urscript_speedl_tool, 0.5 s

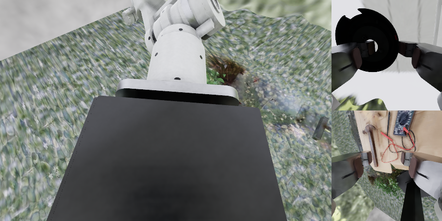R 487 373 -422, 38 89 27, -73 46 -50, 101. L -259 14 947, -30 -93 20, 76 -36 -54, 61. Base. Head 95 62. Camera 1236, 0 88 47, 100 0 0

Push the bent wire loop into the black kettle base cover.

speedl(in_tool([0.000, 0.000, 0.000, 0.00, 0.00, 0.00]), a=5) # right
rq_move(1) # right
speedl(in_tool([-0.050, 0.226, 0.083, -0.49, 0.00, 0.00]), a=5) # left
rq_move(106) # left
set_base([0.000, 0.000, 0.000])
set_head([0.00, 0.00])
